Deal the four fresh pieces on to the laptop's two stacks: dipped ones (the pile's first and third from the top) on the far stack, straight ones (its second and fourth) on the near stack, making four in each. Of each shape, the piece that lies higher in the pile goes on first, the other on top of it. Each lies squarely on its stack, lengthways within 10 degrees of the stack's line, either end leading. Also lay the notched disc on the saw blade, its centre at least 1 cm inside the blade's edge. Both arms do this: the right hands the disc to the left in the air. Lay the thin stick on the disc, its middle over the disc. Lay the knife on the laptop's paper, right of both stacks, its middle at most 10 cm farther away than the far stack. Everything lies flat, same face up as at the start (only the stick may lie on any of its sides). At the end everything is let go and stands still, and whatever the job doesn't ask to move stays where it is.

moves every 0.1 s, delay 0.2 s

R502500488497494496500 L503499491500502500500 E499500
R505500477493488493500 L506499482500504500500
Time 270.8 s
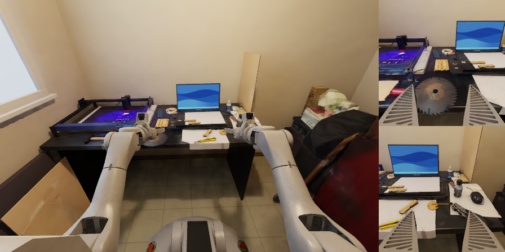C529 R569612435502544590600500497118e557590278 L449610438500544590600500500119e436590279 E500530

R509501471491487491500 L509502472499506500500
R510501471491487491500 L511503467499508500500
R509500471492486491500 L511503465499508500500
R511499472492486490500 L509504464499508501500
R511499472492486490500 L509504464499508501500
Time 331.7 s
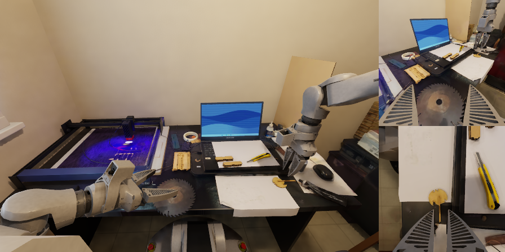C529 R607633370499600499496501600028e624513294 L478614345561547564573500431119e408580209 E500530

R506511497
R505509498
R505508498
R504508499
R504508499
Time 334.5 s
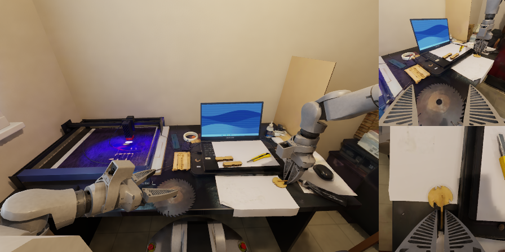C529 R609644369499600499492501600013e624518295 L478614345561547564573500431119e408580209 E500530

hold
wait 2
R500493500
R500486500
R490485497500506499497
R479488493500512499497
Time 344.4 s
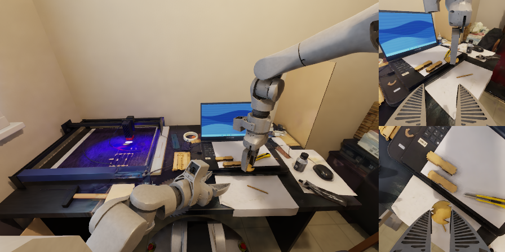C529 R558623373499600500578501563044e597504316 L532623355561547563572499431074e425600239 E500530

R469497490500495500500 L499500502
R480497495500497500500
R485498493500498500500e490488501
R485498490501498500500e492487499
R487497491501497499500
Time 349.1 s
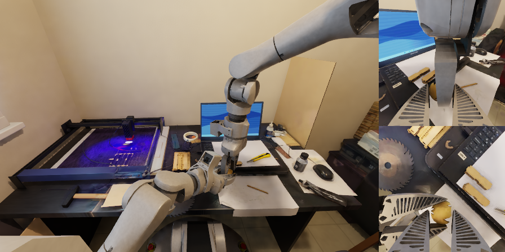C529 R538622362500600500571500570053e588496318 L539623364561548563572499431056e433602251 E500530

R500493500 L500502500
R500486500 L500504500
R506490505500498501500 L489505490
R511496511500497501500 L479505479
R508499509 L485504483
R509503504500497500500 L483506485
R515506504500496500500 L473505486
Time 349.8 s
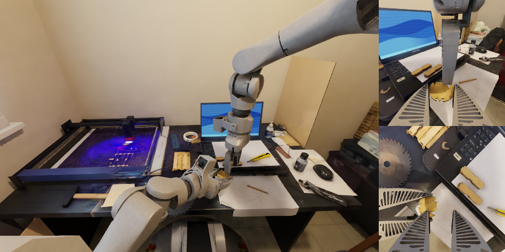C529 R542619364500600500570500572053e590496317 L534625359561548563572499431056e428601245 E500530

R516506503499496501500 L473507484
R517509499499496501500 L472508488
R520511495500496500500e513500494 L468508494
R519511494500497500500e513499493 L469508496
R516508497501496501500 L470509496
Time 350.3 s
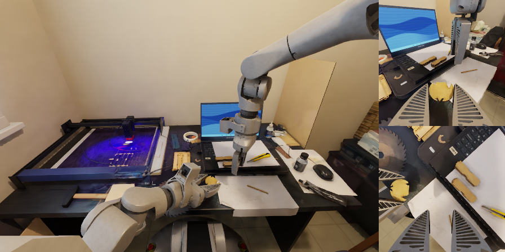C529 R551623364500600499564501577053e595498316 L519627355561548563572499431056e419596234 E500530

R519510497500496501500 L468510496
R518510496500496500500 L470509497
R517510495500496500500 L470509497
R518510494500496501500 L467509497
R518509496500496501500 L469509497
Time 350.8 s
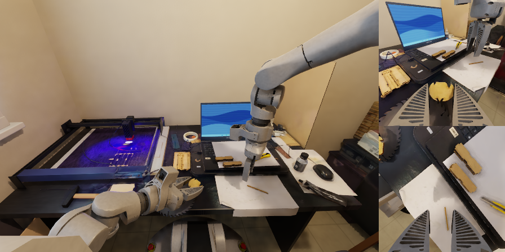C529 R560628362500600499559501581053e601499313 L504631355561548563572499431056e412591227 E500530

R516511497501496500500 L476515497
R513512497501496500500 L481520497
R511511497500497500500e511510495 L484519498
R509509497500498501500e509509496 L487514498
R505511497500498501500 L493509498
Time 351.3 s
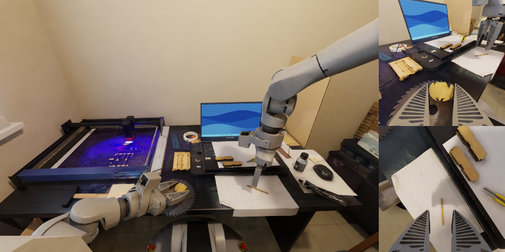C529 R569634360500600500553500585053e607501309 L490638355561548563572499431056e408587222 E500530

R503511499500497500500 L498505498
R502511499 L500503499
R502510499 L501502499
R503508500500498500500 L502502499
R503507501
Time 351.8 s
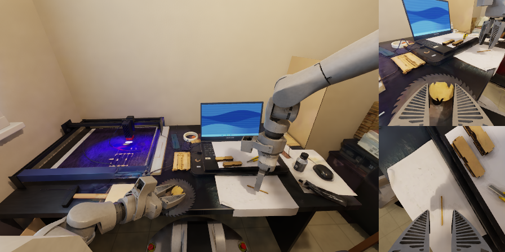C529 R570638359499600499551501586053e609504309 L488641355561548563572499431056e407586222 E500530

R502507500 L500501500
R502508500500499500500 L500501500
R502506500
R502504500
R502502501
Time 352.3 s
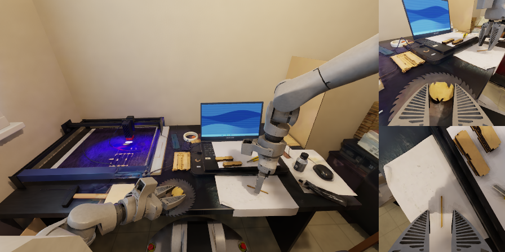C529 R571641359499600499549501587053e609505309 L488642354561548563572499431056e407586222 E500530

R502502501
R501501501
R501501501
hold
hold
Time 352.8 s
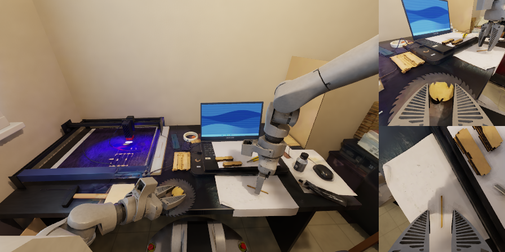C529 R571641359499600499549501587053e609506309 L488642354561548563572499431056e407586222 E500530

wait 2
R500506501500499500460 L500500500500500500514
R500512501500500500460 L500500500500500500514
R499509499499500500479 L500494500500500500510
R498503498 L500487500
R497500499 L497485498
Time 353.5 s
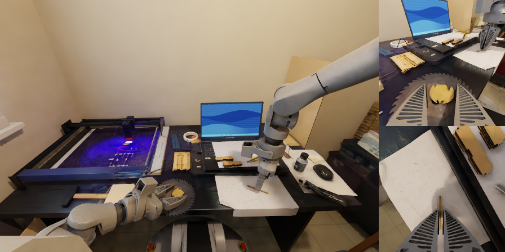C529 R572644359500600500549501587009e609507310 L488641354561548563572499430068e407586221 E500530

R497500499 L496488495
R498500499 L496491494
R498500499 L497493495
R497500499 L497494496
R497500499 L497495497
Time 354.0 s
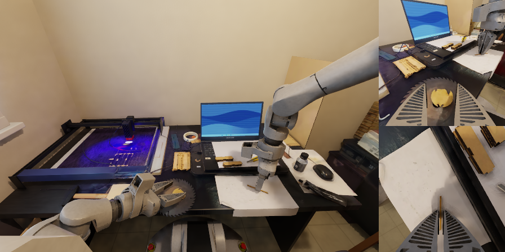C529 R572644359500600499549501587010e608507310 L487635353561548563572499430068e406585220 E500530

R498500499 L498495497
R498500499 L498495497
R497500499 L497495497
R497500499 L498498497
R498500499 L499500498
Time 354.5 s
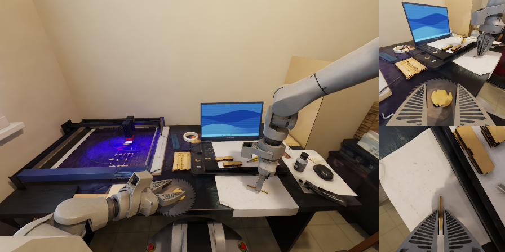C529 R572644359500600499549501587010e608507310 L485632352561548563572499430068e406584219 E500530

R498500499
R497500499
R497500499
R498500499
R498500499
R497500499
R497500499
R498500499500500500490
R498500499500500500490
R497499499
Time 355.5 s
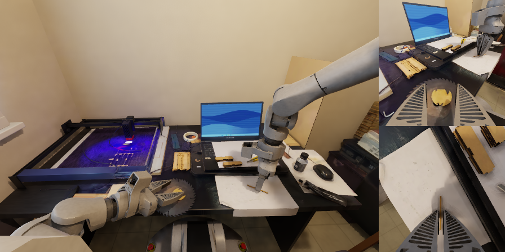C529 R572644359500600499549501587004e608507310 L485632352561548563572499431068e406583218 E500530

R498498498
R498498498
R498499498
R498492499 L488494493
R498486499 L476488487
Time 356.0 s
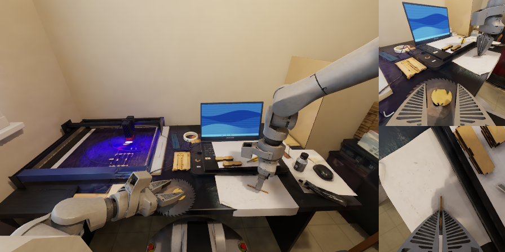C529 R572644359500600500548500588002e608507310 L485632352561548563572499431068e405582217 E500530

R498489500 L485493489
R489488499500499501498 L486493488
R480485497500498501498 L477488486
R477483499500497500498 L476488484
R472489499500496500498 L477489484
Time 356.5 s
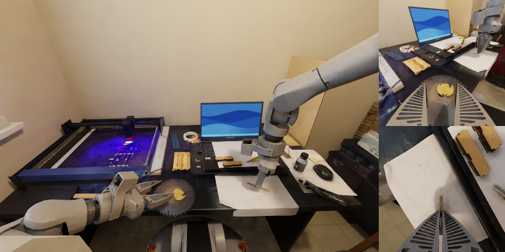C529 R568639359499600499547501588002e607504310 L474627346561548563572499431068e404577210 E500530

R465495498500496500498 L476489484
R462499496500496500498 L476489484
R476501496e490508509 L486493490
R476501496499497500498e489509509 L485493490
R471502496499497500498 L478488488
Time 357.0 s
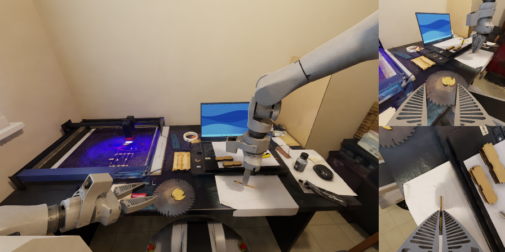C529 R553636358499600500542500591002e600503315 L462621339561548563572499431068e403570201 E500530

R463501496499496500498 L475489486
R476501497 L484494491
R476501497500497500498 L495499496
R468500496500497500498
R461500495500496500498
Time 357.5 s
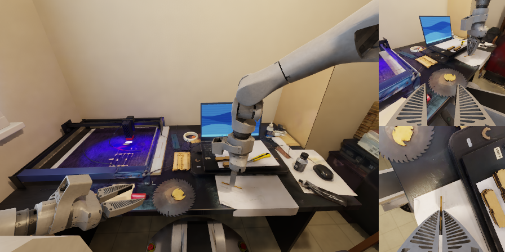C529 R541636357499600500537500593002e592506319 L454617334561548563572499431068e404566196 E500530

R475501496500497500498e484509508
R476501496499497500498e484511507
R470501497499497499498
R463500496500496500498
R475501495499497500498
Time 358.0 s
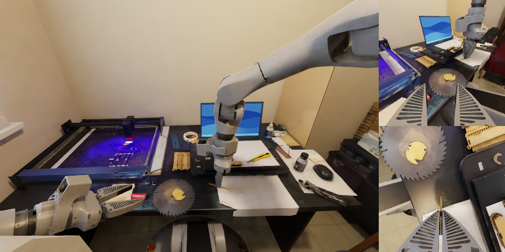C529 R525636357500600500532500595002e582508323 L454617334561548563572499430068e404566196 E500530

R475501496499497500498
R467500496500496500498
R461500494500496500498
R475500495
R475500496499497500498
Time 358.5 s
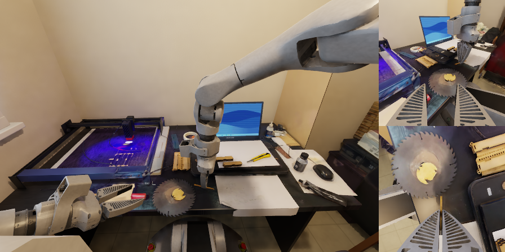C529 R510636355500600500527500596002e570511326 L454617334561548563572499431068e404566196 E500530

R467500495499496500498
R463500496500496500498
R475500496
R480505497500497500498
R481508496499497500498
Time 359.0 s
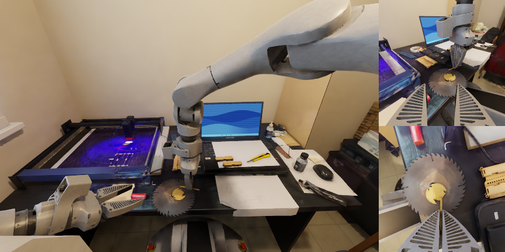C529 R497636354500600500522500597002e558514326 L454617334561548563572499431068e404566196 E500530

R481508496499497500498
R484507497
R487506497500498500498
R490505498
R492504498
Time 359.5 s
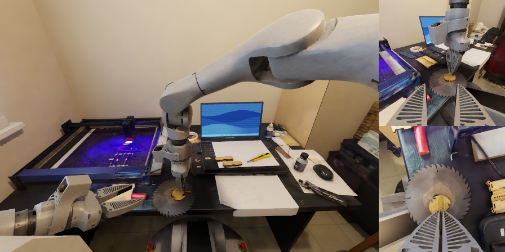C529 R489640353500600499519501598002e551517325 L454617334561548563572499431068e404566196 E500530

R493503498
R496504498
R498506499
R499506499
R500505499
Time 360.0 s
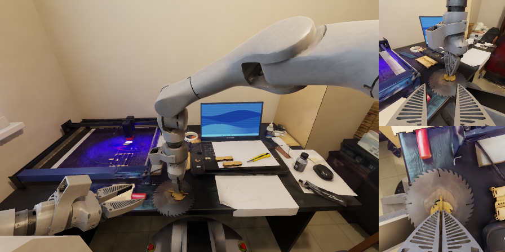C529 R487642353500600499518501598002e548520325 L454617334561548563572499431068e404566196 E500530

R500503500
hold
hold
hold
R501501501500499500518
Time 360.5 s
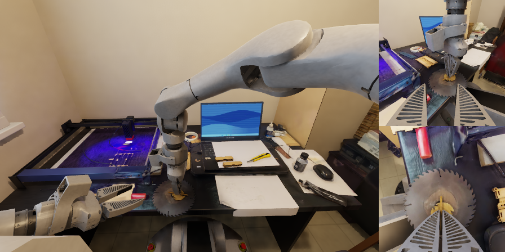C529 R487643353500600499518501598002e548520325 L454617334561548563572499431068e404566196 E500530

R501500500500499500518
R500493499500500500513
R500486500
R502473500
R504464498
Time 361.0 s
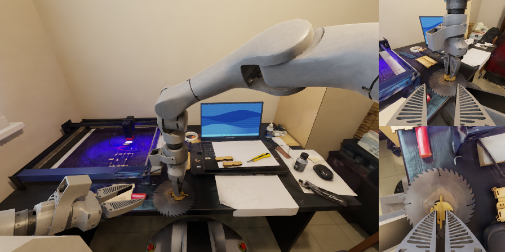C529 R487641353501600500518500598018e549518325 L454617334561548563572499431068e404566196 E500530

R520463499
R535466500
R538473501
R534479502
R530485502
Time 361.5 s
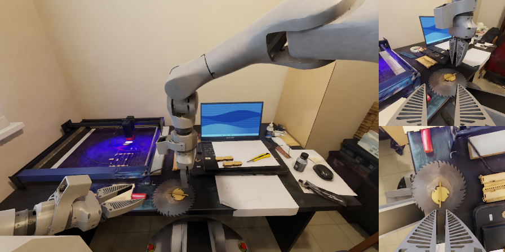C529 R499626352500600499517501598018e559507325 L454617334561548563572499431068e404566196 E500530

R519490502
R515491501e513485495
R516492501e513484494
R513491501
R510493500
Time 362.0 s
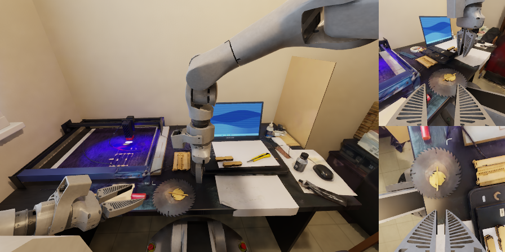C529 R510621353500600499518501598018e570500323 L454617334561548563572499431068e404566196 E500530

R509494501
R508495500
R507496500
R507496501
R506496501
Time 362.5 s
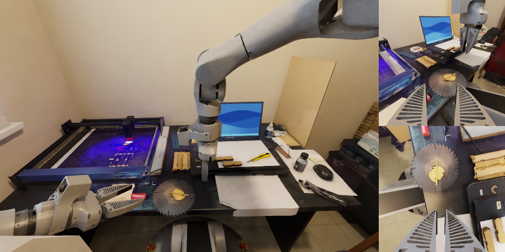C529 R514619353500600499518501598018e574496322 L454617334561548563572499431068e404566196 E500530

R506496501
R505497500
R503498500
hold
hold
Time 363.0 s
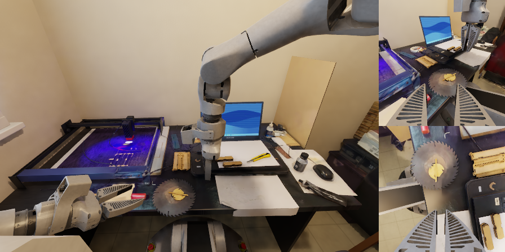C529 R517618353500600499518501598018e576495321 L454617334561548563572499431068e404566196 E500530

hold
hold
hold
hold
hold
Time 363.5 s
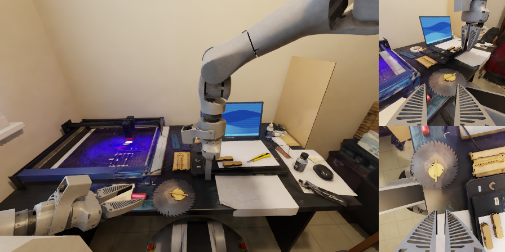C529 R517618353500600499518501598018e576495321 L454617334561548563572499431068e404566196 E500530

hold
hold
hold
hold
hold
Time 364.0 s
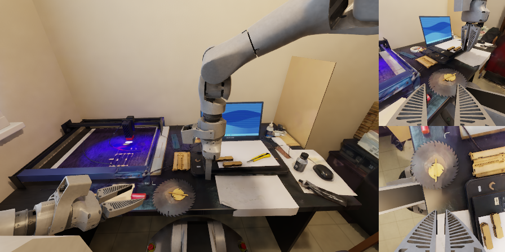C529 R517618353500600499518501598018e576495321 L454617334561548563572499431068e404566196 E500530

hold
hold
hold
hold
hold
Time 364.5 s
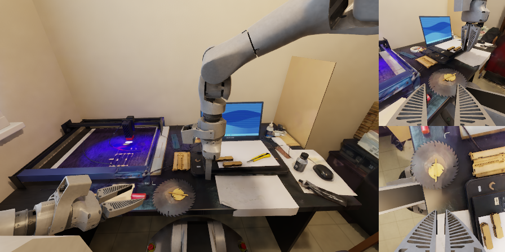C529 R517618353500600499518501598018e576495321 L454617334561548563572499431068e404566196 E500530

done
